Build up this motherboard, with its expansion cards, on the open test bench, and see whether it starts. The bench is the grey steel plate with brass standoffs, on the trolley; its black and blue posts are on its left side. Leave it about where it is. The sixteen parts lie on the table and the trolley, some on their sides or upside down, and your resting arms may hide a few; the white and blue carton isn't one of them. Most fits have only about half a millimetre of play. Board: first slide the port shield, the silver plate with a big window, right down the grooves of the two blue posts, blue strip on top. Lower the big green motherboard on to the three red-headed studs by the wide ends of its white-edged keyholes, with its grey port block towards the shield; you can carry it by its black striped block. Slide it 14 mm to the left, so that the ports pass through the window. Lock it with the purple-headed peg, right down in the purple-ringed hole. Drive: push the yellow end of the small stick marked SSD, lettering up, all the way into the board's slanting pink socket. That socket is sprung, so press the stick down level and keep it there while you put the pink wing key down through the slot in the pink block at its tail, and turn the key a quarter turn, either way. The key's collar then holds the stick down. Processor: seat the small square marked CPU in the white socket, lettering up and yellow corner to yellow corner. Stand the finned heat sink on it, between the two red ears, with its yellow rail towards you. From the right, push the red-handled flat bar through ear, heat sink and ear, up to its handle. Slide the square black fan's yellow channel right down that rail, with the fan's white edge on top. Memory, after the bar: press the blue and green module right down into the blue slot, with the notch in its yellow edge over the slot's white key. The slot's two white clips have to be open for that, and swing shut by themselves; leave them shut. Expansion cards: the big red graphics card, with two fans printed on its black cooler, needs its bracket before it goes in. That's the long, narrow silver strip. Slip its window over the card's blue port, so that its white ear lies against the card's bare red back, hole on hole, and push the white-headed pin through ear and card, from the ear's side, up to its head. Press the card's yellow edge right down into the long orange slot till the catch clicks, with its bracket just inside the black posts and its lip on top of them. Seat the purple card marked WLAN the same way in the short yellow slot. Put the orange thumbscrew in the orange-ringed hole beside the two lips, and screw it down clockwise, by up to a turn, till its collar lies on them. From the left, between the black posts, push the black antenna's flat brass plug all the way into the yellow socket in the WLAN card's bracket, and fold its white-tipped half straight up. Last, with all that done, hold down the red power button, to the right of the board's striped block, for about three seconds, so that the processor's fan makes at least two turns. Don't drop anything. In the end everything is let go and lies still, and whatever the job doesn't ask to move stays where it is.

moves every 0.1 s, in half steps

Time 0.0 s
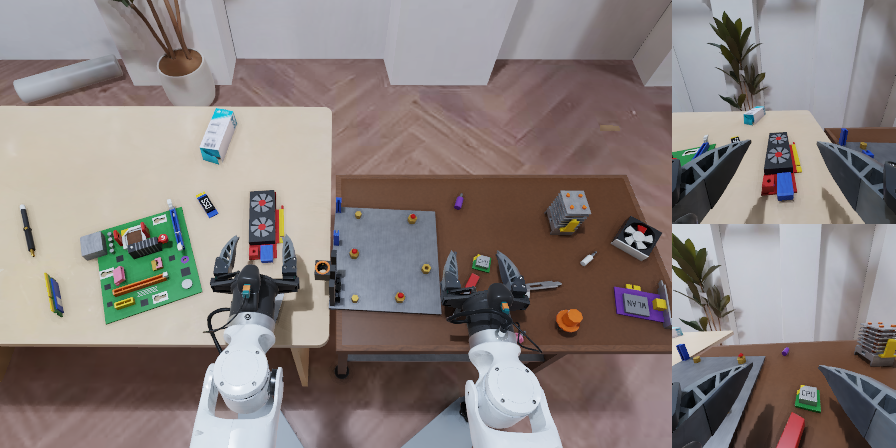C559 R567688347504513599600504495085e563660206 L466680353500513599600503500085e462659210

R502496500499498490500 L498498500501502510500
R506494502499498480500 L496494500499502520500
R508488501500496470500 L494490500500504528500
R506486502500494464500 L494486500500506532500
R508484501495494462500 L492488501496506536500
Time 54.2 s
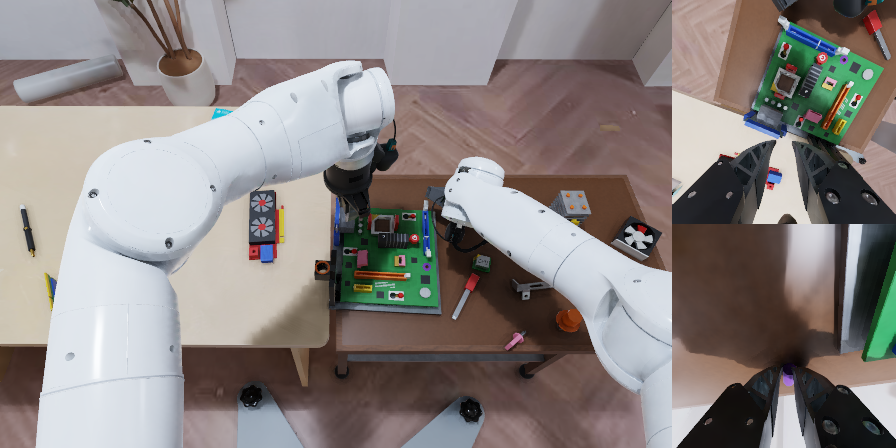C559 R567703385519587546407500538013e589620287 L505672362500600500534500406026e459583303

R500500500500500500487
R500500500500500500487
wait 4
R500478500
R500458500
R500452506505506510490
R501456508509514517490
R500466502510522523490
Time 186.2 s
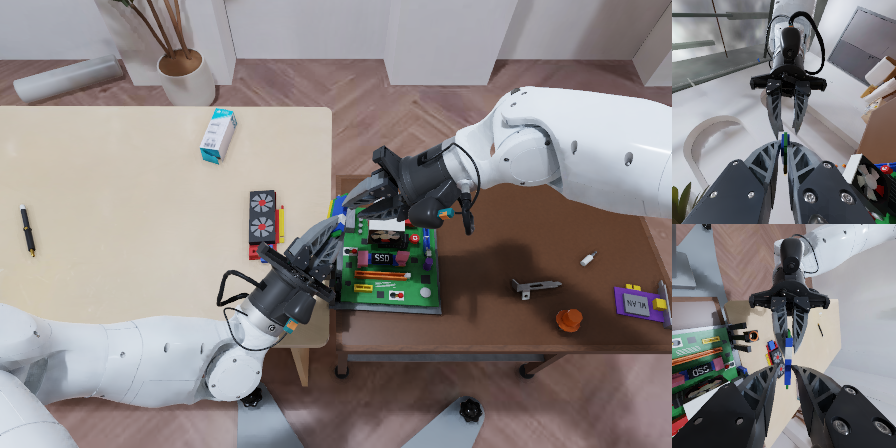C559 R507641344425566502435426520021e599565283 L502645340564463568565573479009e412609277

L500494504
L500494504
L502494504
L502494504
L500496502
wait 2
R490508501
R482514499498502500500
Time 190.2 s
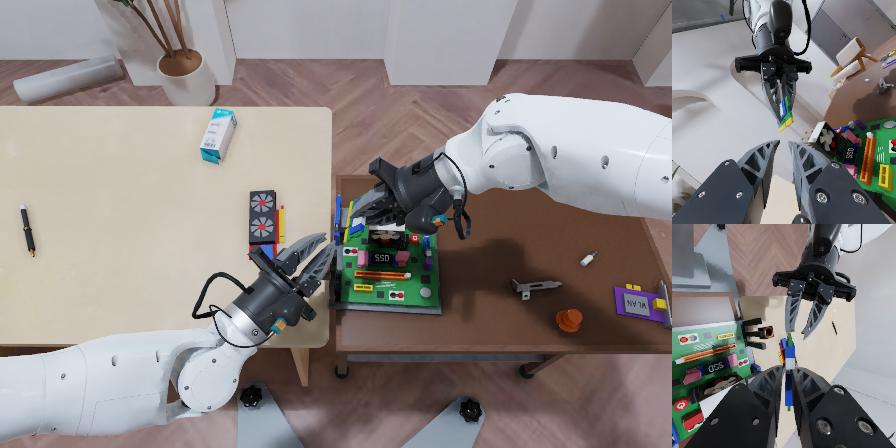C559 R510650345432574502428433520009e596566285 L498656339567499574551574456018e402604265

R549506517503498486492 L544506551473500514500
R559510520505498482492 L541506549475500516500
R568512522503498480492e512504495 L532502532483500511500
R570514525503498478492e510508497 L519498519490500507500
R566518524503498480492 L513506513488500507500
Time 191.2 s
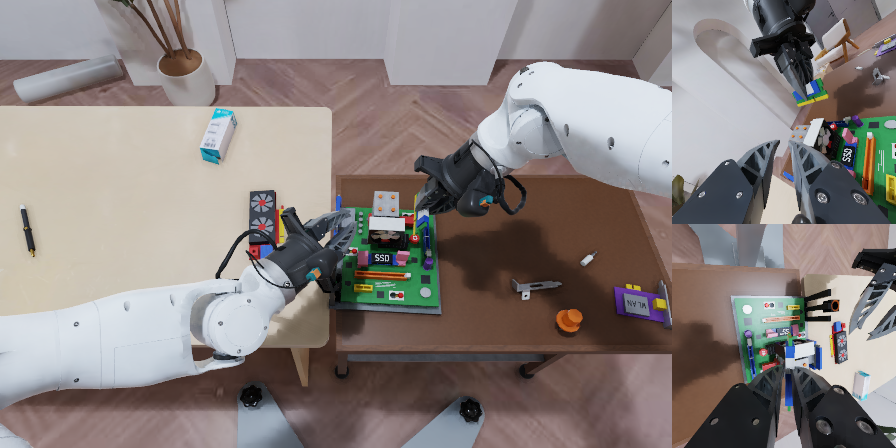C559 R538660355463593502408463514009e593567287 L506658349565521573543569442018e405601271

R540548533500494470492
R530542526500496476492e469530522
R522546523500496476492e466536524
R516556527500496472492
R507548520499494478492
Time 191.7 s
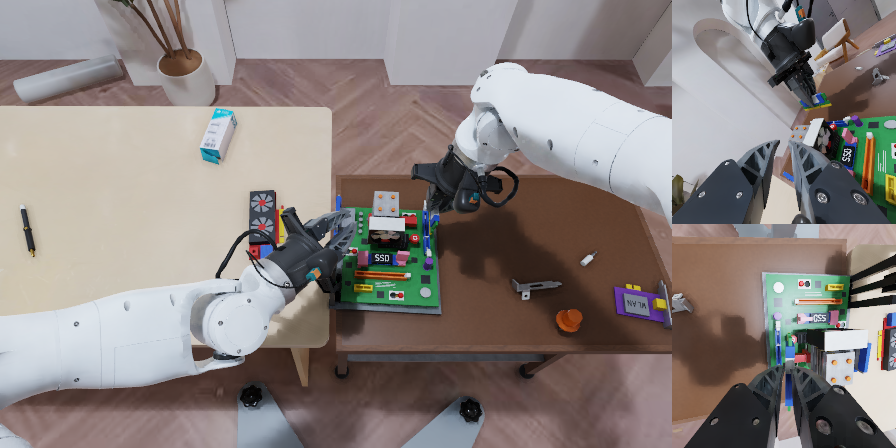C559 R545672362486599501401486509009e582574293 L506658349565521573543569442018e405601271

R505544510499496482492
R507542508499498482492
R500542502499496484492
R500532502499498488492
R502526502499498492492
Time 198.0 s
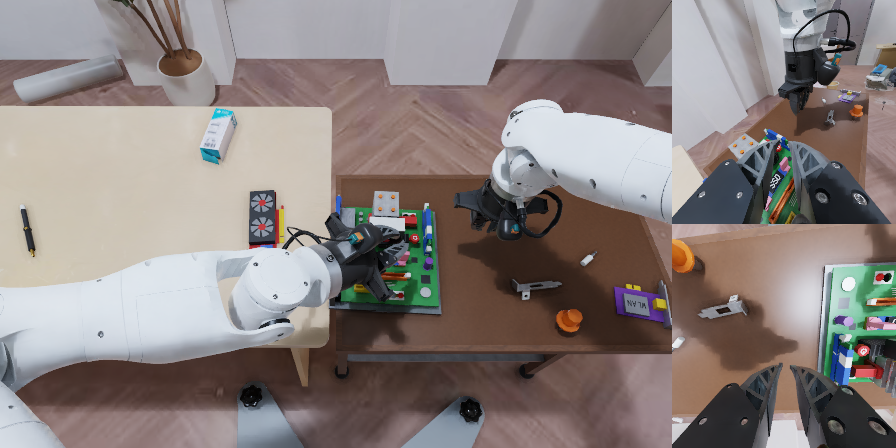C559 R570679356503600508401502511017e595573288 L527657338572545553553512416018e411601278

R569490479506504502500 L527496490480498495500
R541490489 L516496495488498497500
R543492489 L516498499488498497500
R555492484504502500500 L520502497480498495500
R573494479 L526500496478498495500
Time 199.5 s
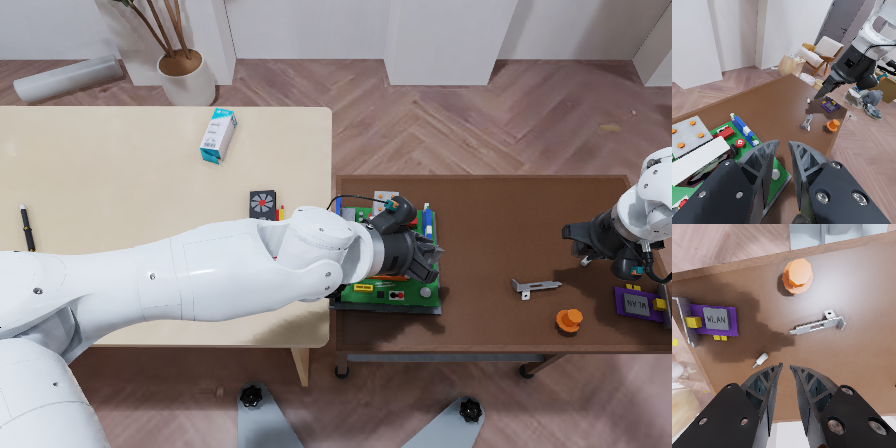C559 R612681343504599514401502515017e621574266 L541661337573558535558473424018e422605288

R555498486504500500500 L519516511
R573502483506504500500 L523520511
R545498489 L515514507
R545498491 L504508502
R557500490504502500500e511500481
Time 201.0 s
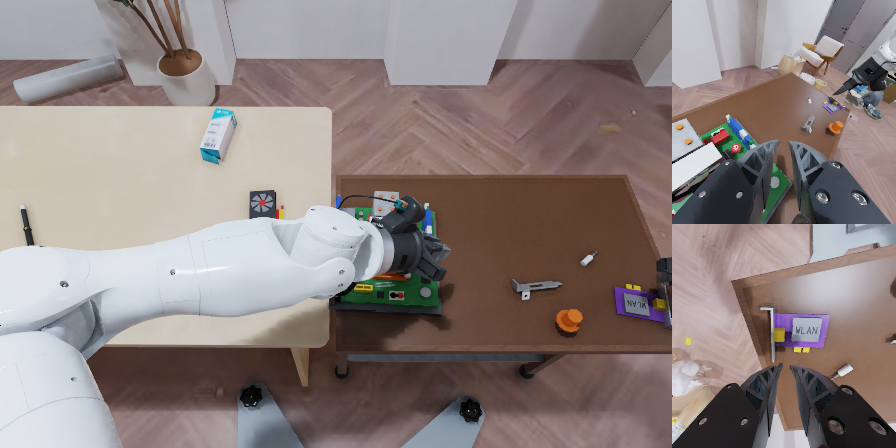C559 R651688333505597523402501520017e629581255 L544664339573558535558472424018e425606290

R528510492
R516514499502502498500
R510516503
R506516502
R506512504502500500500
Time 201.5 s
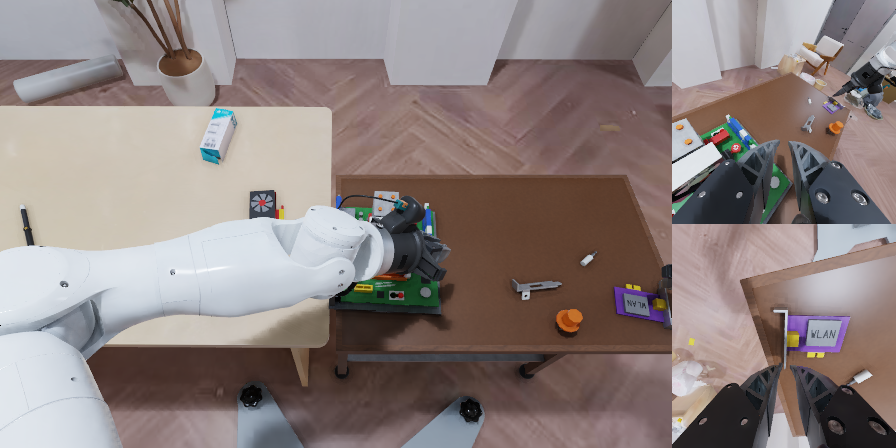C559 R655692332507597524402502521017e628583256 L544664339573558535558472424018e425606290

R506512504
R504512504502502500500
R504512504
R502508502
hold
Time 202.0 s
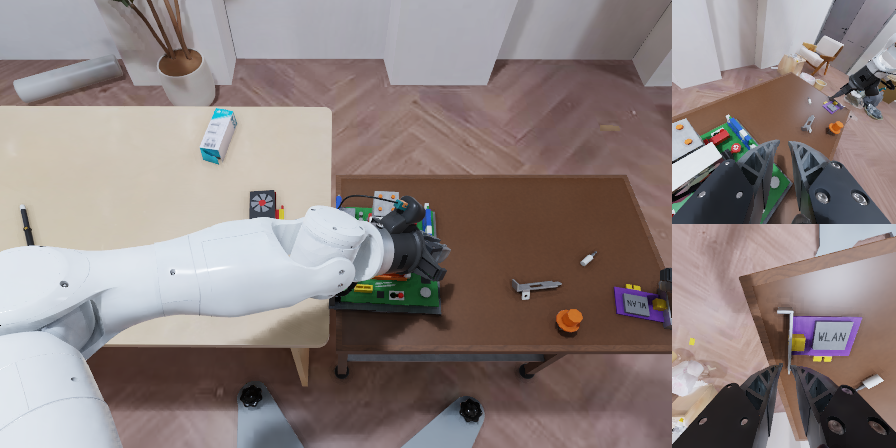C559 R657695332508597524402502522017e628584257 L544664339573558535558472424018e425606290

R498498504
R498498504
R498498504
hold
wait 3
R500512504
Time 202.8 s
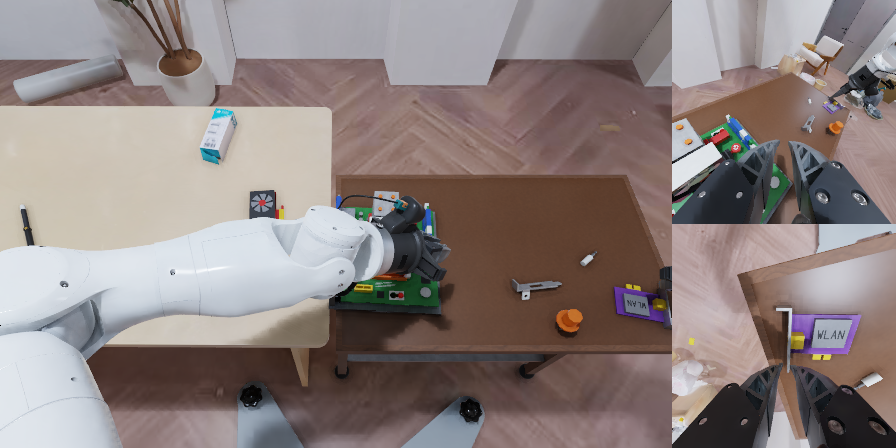C559 R657695333507597525402502522017e628585258 L544664339573558535558472424018e425606290

R500522506
R502524504
R502520502
R502516504
R502516504
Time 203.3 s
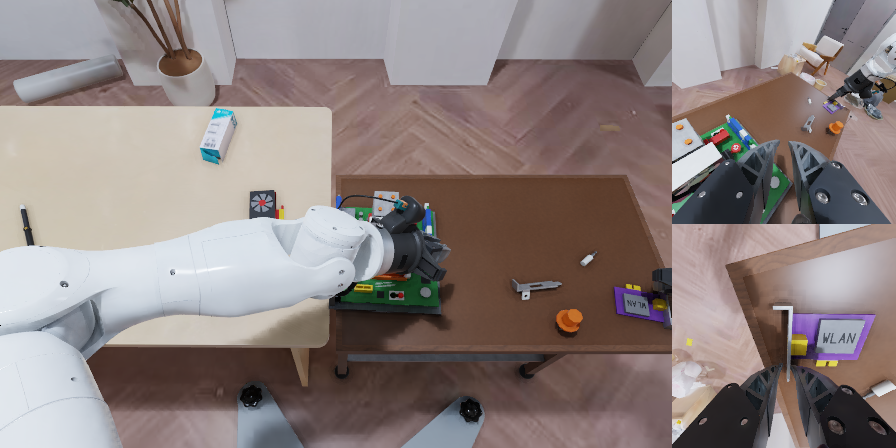C559 R657700334507597525402502522017e626588262 L544664339573558535558472424018e425606290

R502512502
R500512502
R500512504
R500510502
R502504500502500500482
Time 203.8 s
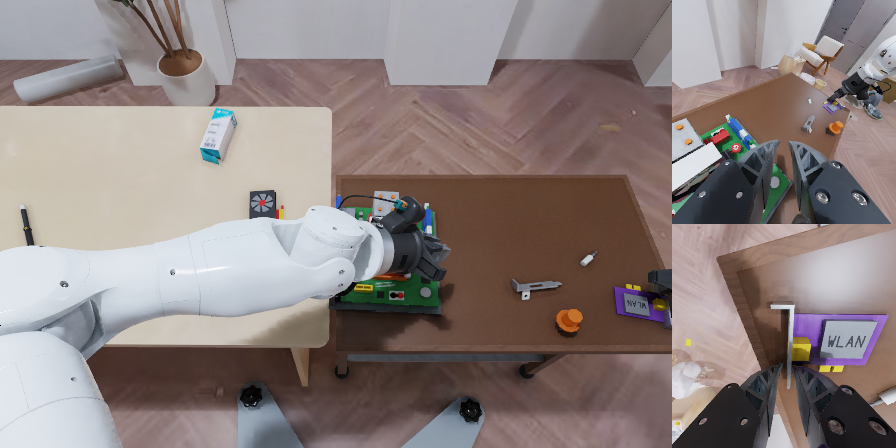C559 R657703335507597525402502522012e625590263 L544664339573558535558472424018e425606290

R500502500502500502482
R500500498500500502494
hold
hold
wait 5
R500478502
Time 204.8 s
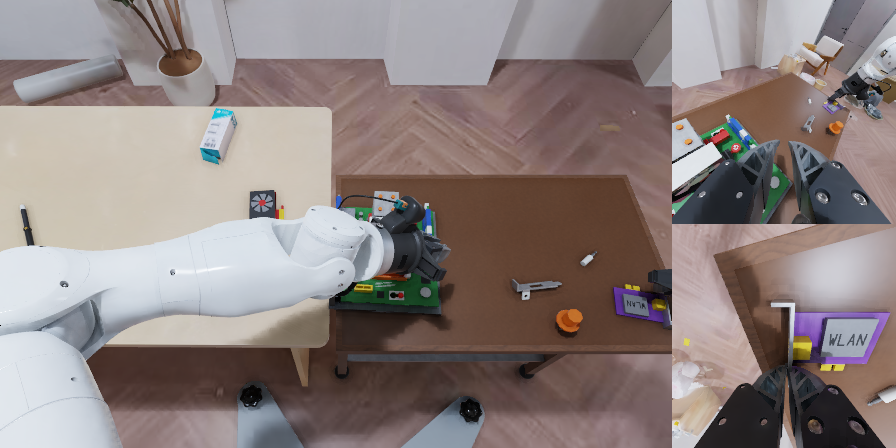C559 R657702334506597525402501522003e626589262 L544664339573558535558472424018e425606290

R500458502
R495446508508510505498
R489448509515518511498
R470452508519524519498
R455450511520526523498
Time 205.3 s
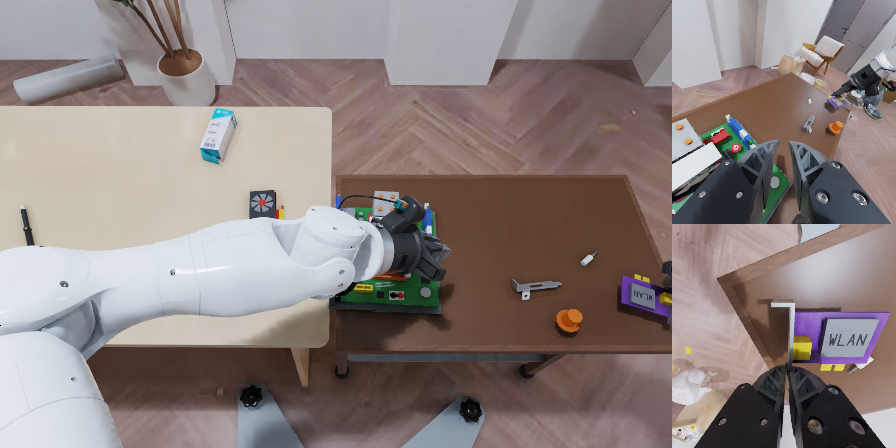C559 R654692334502595532407491535003e630585252 L544664339573558535558472424018e425606290

R439452514520526523498
R433452515519524521498
R447464512513514515498
R447468512513514515498
R437466512513518517498
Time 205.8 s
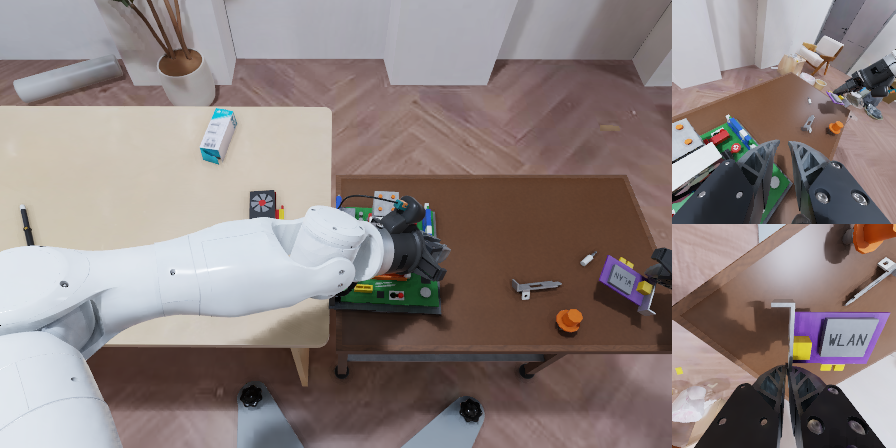C559 R641684335495590543418472550003e634586239 L544664339573558535558472424018e425606290

R433468511513516517498
R433468513513514517498
R427472511511516519498
R427472511511516517498
R426474509511514517498e502520474
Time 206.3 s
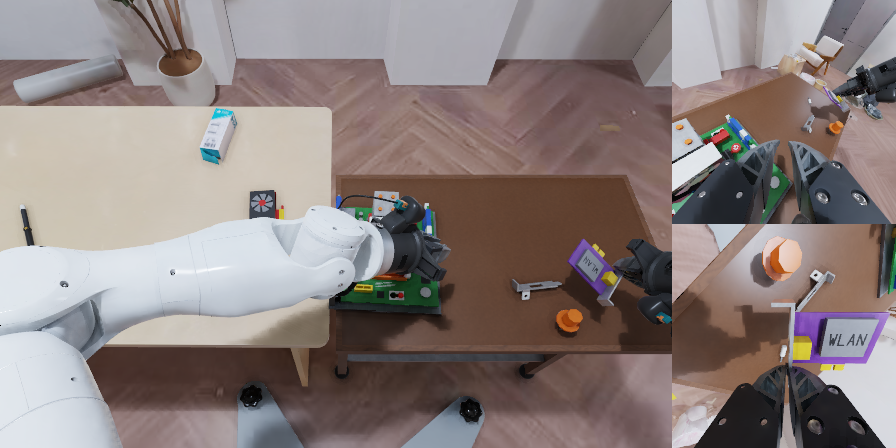C559 R624678336489585552431456558003e636590230 L544664339573558535558472424018e425606290

R424476507511514519498
R428486501509514519498
R426490501507514522498
R424492501507516522498
R432494501507514520498
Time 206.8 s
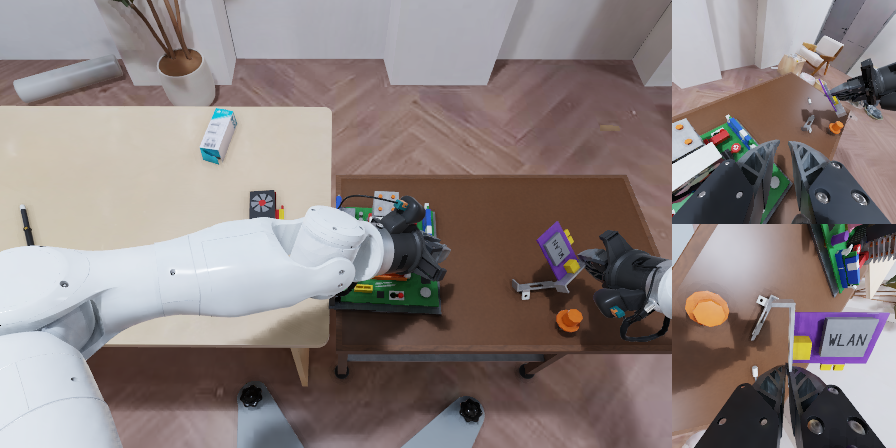C559 R606674338483577562450439562003e636592228 L544664339573558535558472424018e425606290

R430500499505512522498
R426500499508514524498
R438504496505510518498
R438508496503510520498
R430510501506514528498
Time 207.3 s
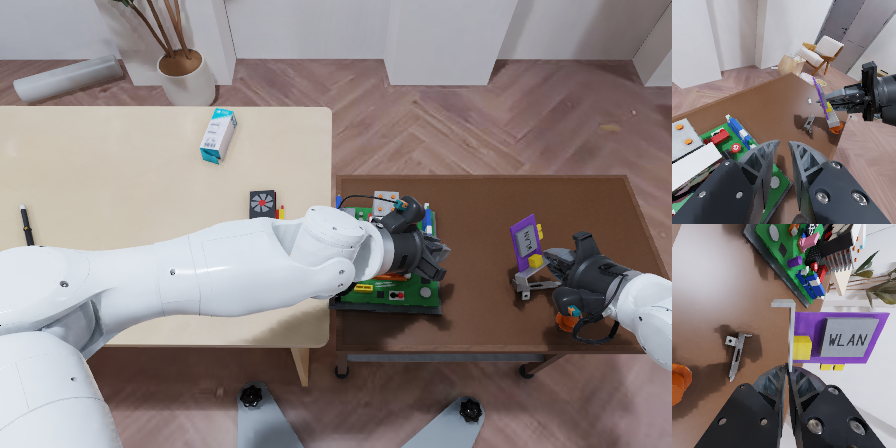C559 R590673339477568570473427562003e635591232 L544664339573558535558472424018e425606290

R446512496503508518498
R447518493501510518498e496506526
R436516500506516530498e495510538
R449516493503508520498
R451522493501506518498
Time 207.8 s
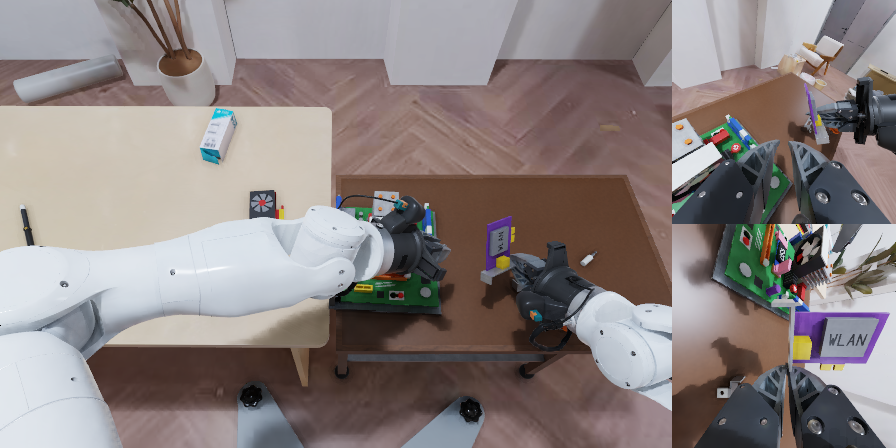C559 R578676339472559575495421561003e634592240 L544664339573558535558472424018e425606290

R438518502506512530498
R428530497504512532498
R435532494502510528498
R452524495499506520498
R462518497499504516498
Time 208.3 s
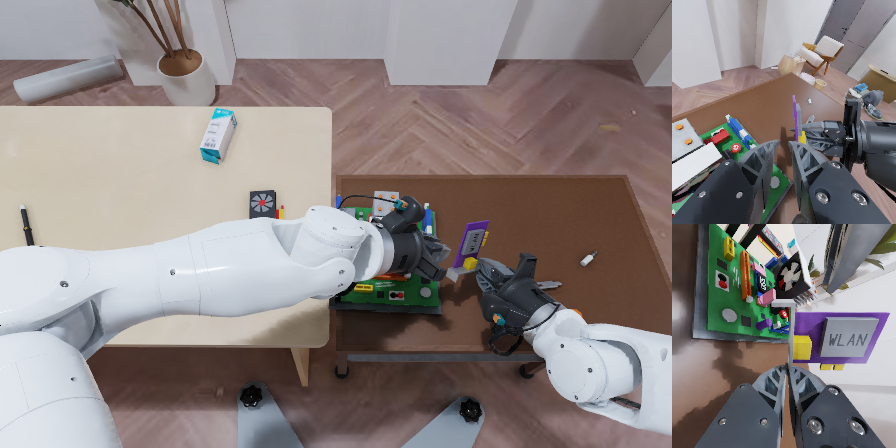C559 R564681339466549581520420557003e631596252 L544664339573558535558472424018e425606290

R466514500501504516498
R468514498501502514498
R474512500501502512498
R484508499500502506498
R486508499500502504498
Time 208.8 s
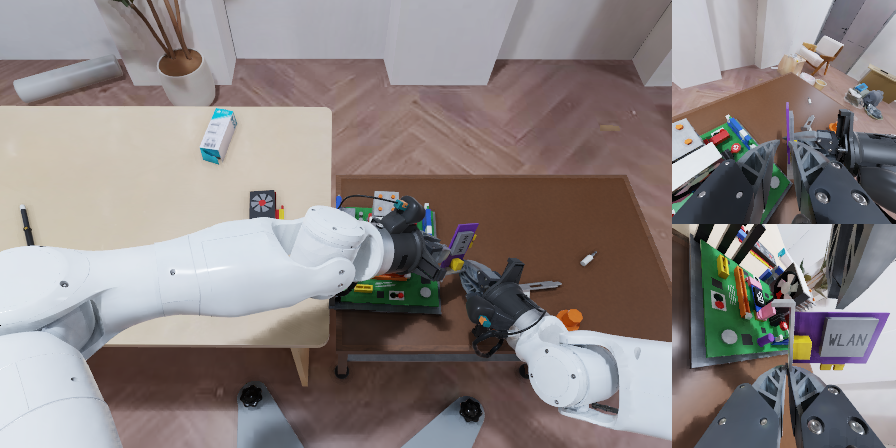C559 R558683340464544582529422555003e629600256 L544664339573558535558472424018e425606290

R484506499500502506498
R482508499501500508498e496518502
R484508499501500508498e496518502
R486508499498502506498
R486506499
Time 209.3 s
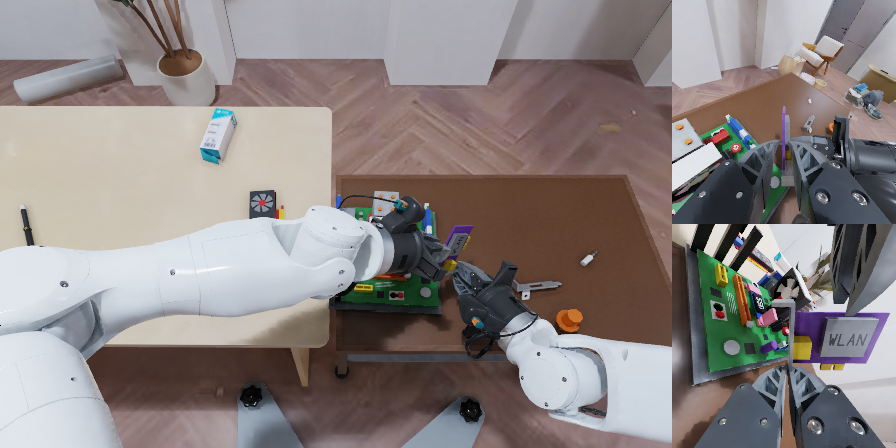C559 R555684340463542583534423554003e628603257 L544664339573558535558472424018e425606290

R490502501
R496502500
hold
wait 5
L508508505
L517518511
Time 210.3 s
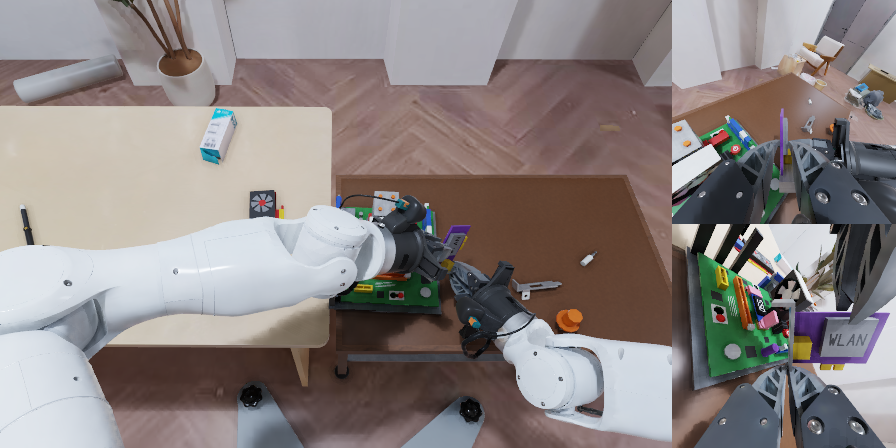C559 R554685340462542583535424554003e627603258 L546665340573558535558473424018e426607291

L513516507
L510514505
L515512507
L514512505
L508508503
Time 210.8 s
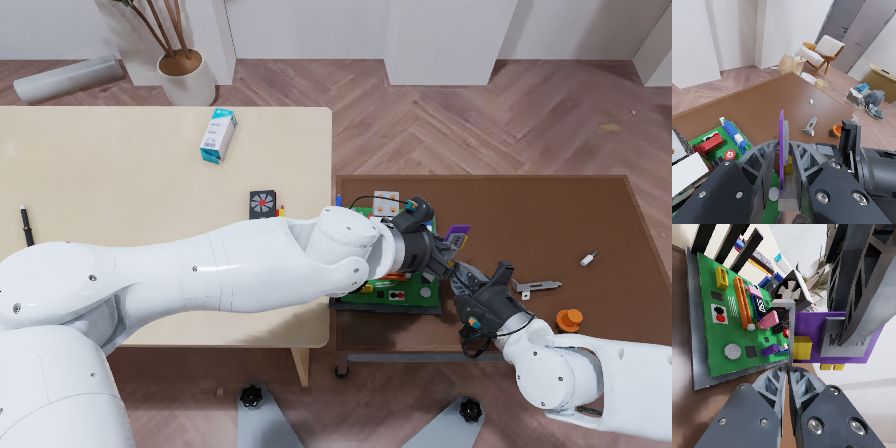C559 R554685340462542583535424554003e627603258 L549668341573558535558472424018e430609292

L506508504
L510510505
L506508504
L506506504
L508508505
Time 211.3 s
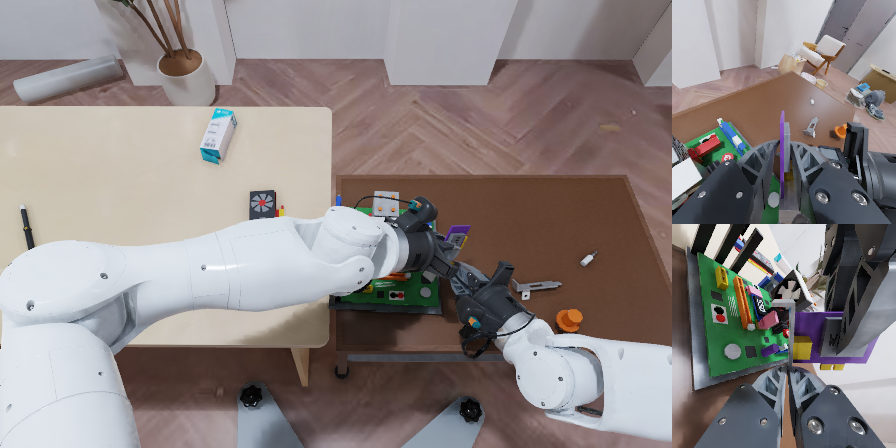C559 R554685340462542583535424554003e627603258 L551669342573558535558473424018e432610293

L508506501
L502504500500498500481
L500502500500498500481
L500502498500500498491
L500500498500500500491
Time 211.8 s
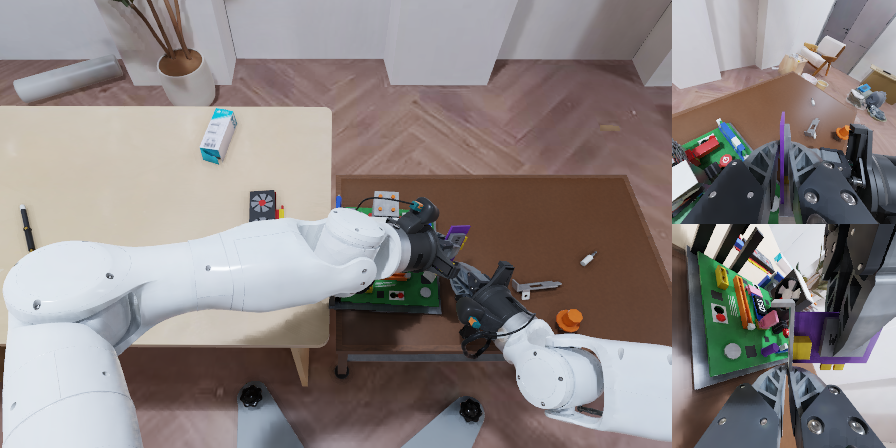C559 R554685340463542583534424554003e627603258 L551670343573558536559473424010e432610294

L500500498500500500491
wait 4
R500500500500500500514
R500500500500500500511
R507492484500500500507
R514484469
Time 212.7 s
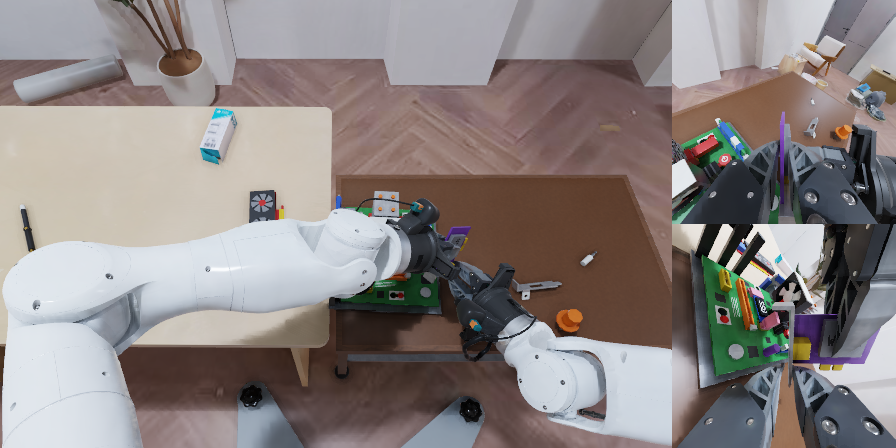C559 R555684337462542582535424555013e628603256 L551670342573558536559472424010e432610294

R516480467
R514476471
R503466484 L492500499501504508491
R494456496 L482500497503508516491
R486448505 L472494496506512524491
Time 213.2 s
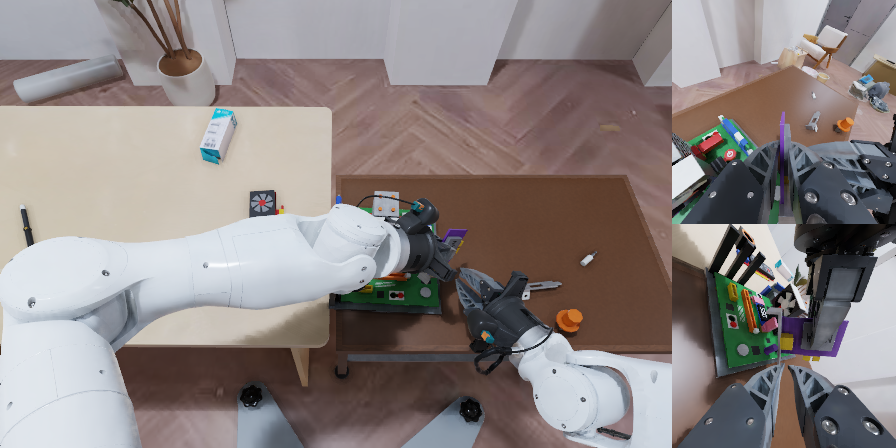C559 R555677332462543582534424555013e631600249 L548671341570564533558478421010e432607294

R486446507 L463494490506514530491
R492466507 L459488491506516530491
R498484506 L457486489504518530491
R502496502 L455484491504518532491
R502496502 L455484491504520532491
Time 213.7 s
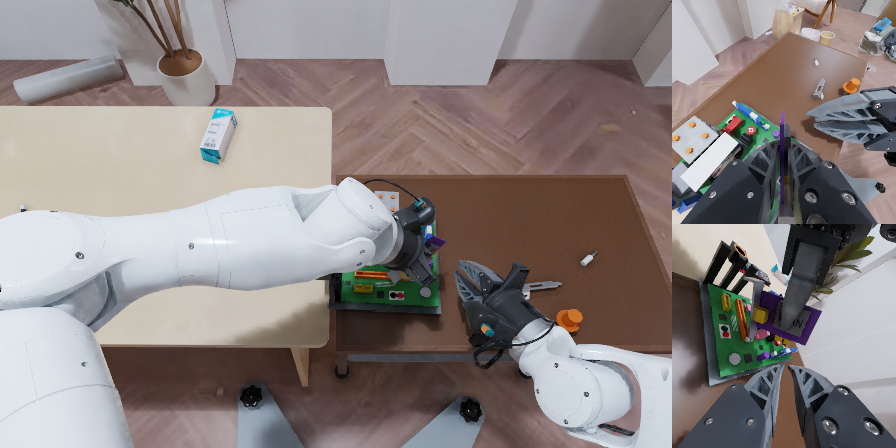C559 R554672333462542582535424555013e632598248 L537669338553581525548495412010e431597295

R502496502 L455484491504522530491
R500496502 L455486491502520530491
R500498502 L457488489500520530491
L459488491500522528491
L460492495500522528491e526428506
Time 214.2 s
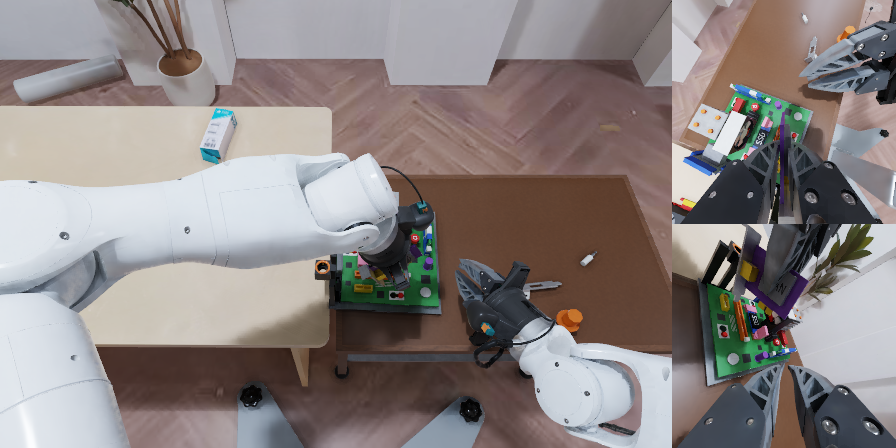C559 R554671333462542583534424554013e632598248 L526668334535593515529505404010e433586297

L460496497498522528491e536420506
L460498501498524530491
L462502503496522528491
L470508502494524526491
L474512504494524526491e575440505
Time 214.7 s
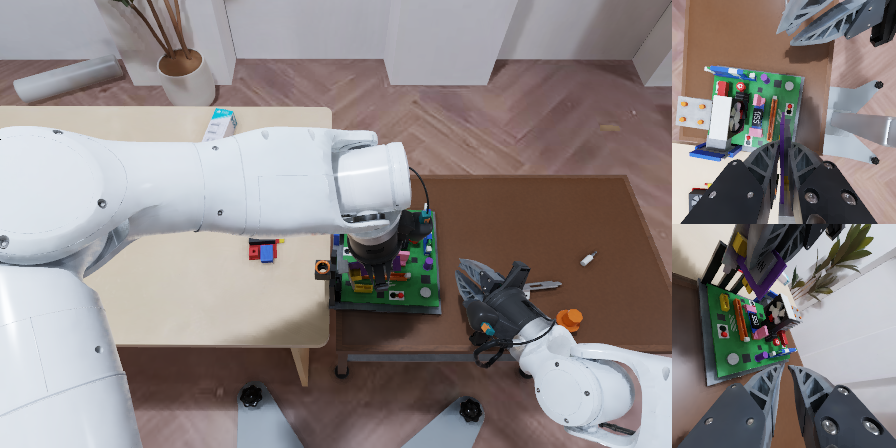C559 R554671333462542583534424555013e632598248 L517669331513599504505503400010e444572298

L480520505494522526491e584448504
L481526511496520526491
L487534511499510514491
L493534509
L492532503e516504503
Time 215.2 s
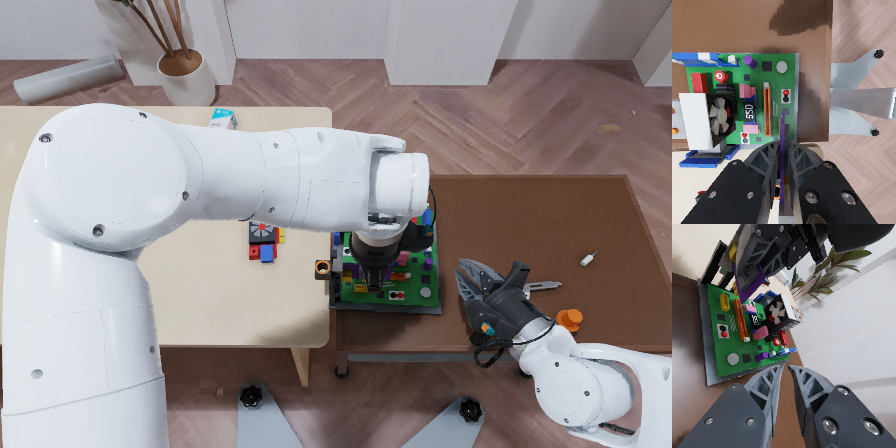C559 R554671333462542583534424555013e632598248 L514677332501600500494500400010e457568300

L496518502e520492499
L494512504
L498512506
L498516502
L498516502
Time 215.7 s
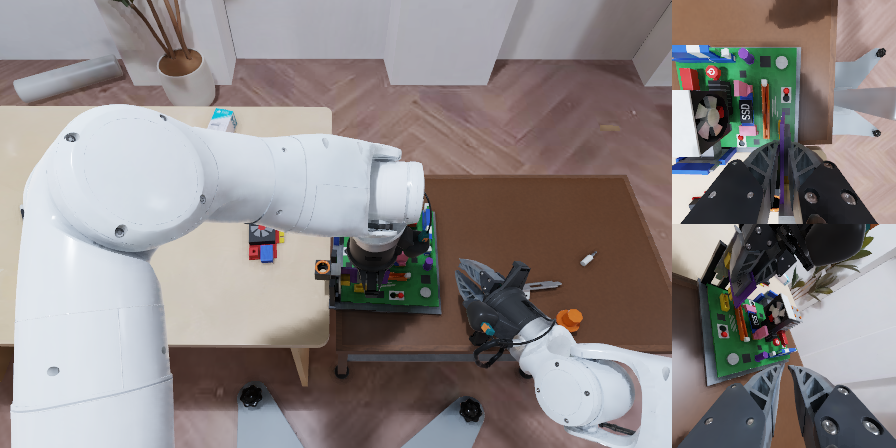C559 R554671333462542583534424555013e632598248 L514680332500600500494500400010e459568300

L498516502e514500501
L498516502e516498501
L496510504
L498502506
hold
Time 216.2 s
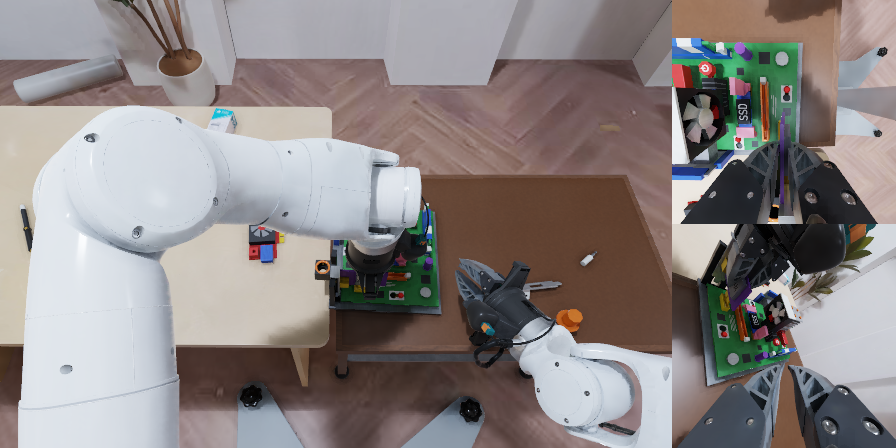C559 R554671333462542583534424555013e632598248 L513683333500600500494500400010e461569301

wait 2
L498506504
L496510506
L494510504
L496506502
hold
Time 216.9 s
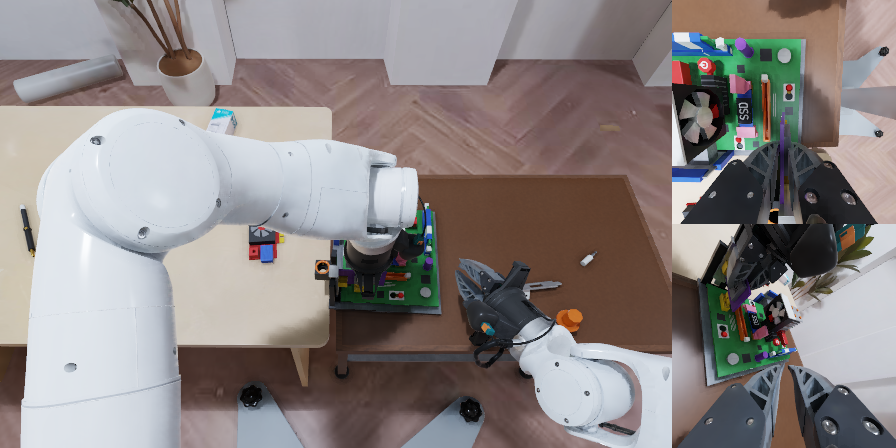C559 R554671333462542583534424555013e632598248 L513685334500600500494500400010e461570301

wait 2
L500502500
L500504500
L500506500
L500508500
L500508500
L500506500e512498499
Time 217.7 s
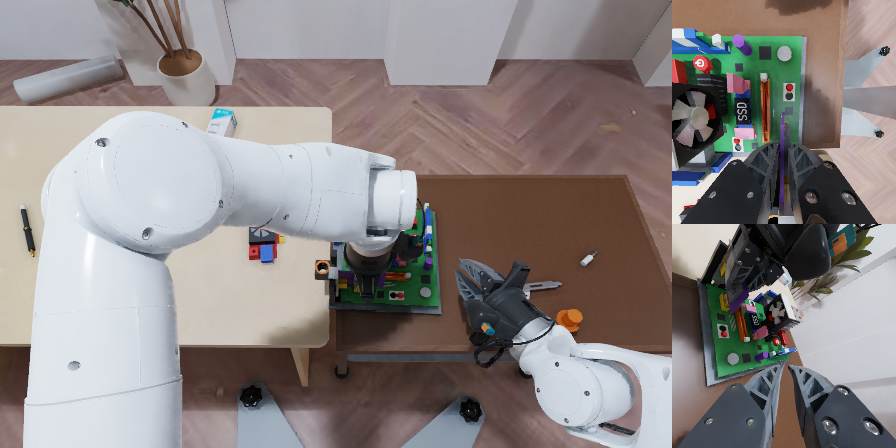C559 R554671333462542583534424555013e632598248 L513686334500600500494500400010e462571301

Le514494499
hold
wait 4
L500506500
L500512500
L500510500
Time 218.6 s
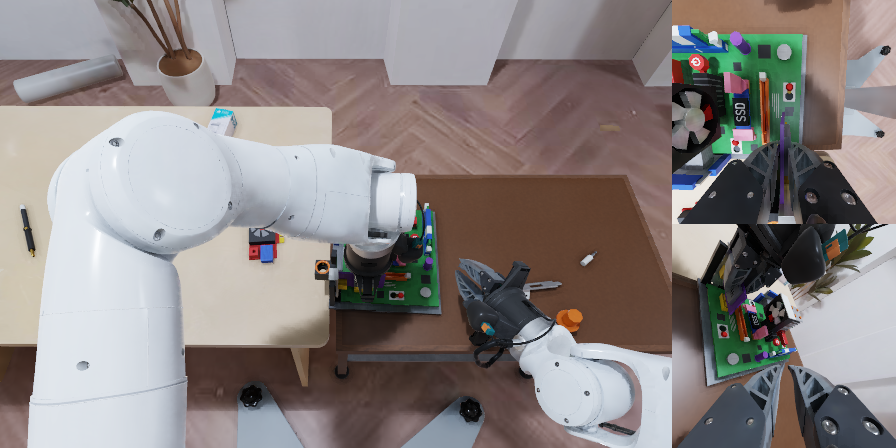C559 R554671333462542583534424555013e632598247 L513687334500600500494500400010e463570301

L500506500
hold
hold
R506504500498492494506 L500500500500500500514
R512508501493484490506 L500500500500500500509
R524506506495480484500 L500478500500500500506
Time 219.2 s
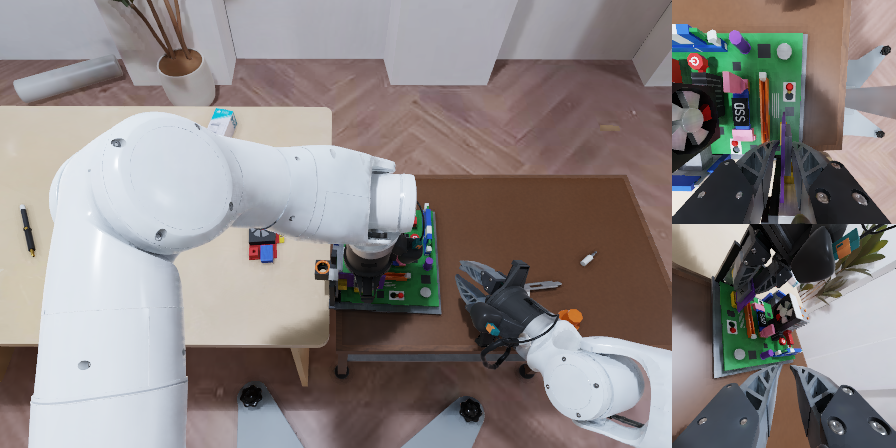C559 R555673332458547577525424560018e633596245 L512687334500600500494500400018e463570301

R531504508497476480500 L500456500
R537506508498474476500 L500442502
R539506509502472474500 L500442500
R539506509504474476500 L496448502508514501500
R541506509506474476500 L492454505516530501500
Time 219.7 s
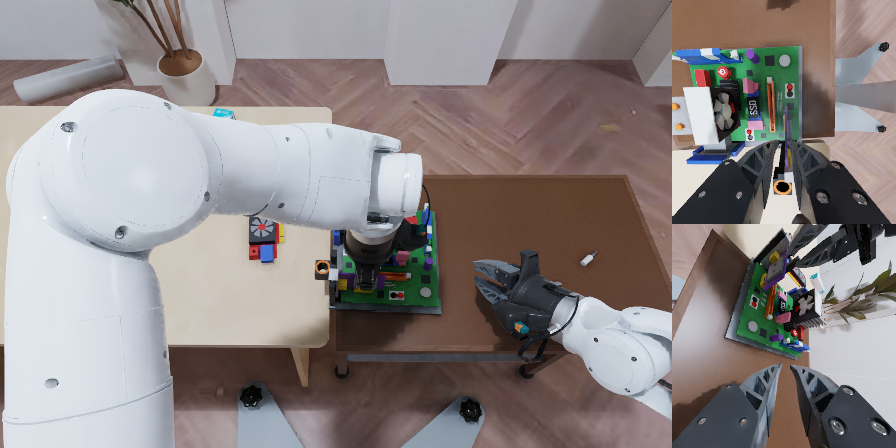C559 R563676333450557565492422562018e634593240 L512675334500600504487504401018e461561297

R539506509506474474500 L482462505518534503500
R539506509508474473500 L470464508518534505500
R537506508508474475500 L463468511518534507540
R538508505508476475500 L457472513519532509540
R535508508508476473500 L449480517517532511539
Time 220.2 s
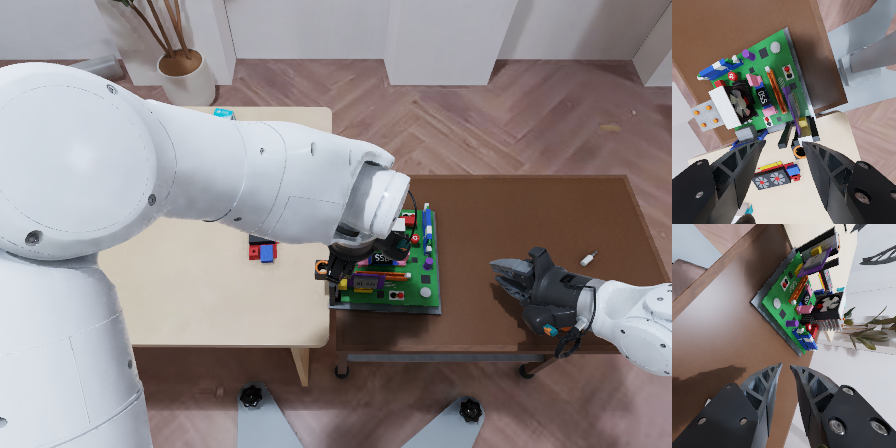C559 R572678334450565557459424551018e635592239 L504667338499598522456519412057e456551292

R532508506508476473500 L445486520517532511520
R530508506508474473500 L439494522517532511508e467484482
R528508506506474472500 L437502522517532511500e467490486
R526510506504474472500 L435512522517530513500
R522508507504474474500e499504510 L433520522517530515500
